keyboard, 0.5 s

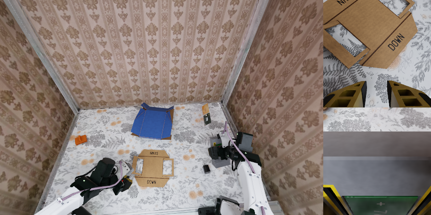R 295 739 379, -16 77 61, 97 1 24, 82. L -177 810 248, 55 77 31, 62 -14 -77, 26. Camera 896, -1 74 67, 100 1 0

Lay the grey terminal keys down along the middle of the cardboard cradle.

R> x41 L> d56 f13 w15 k10 q8 j4
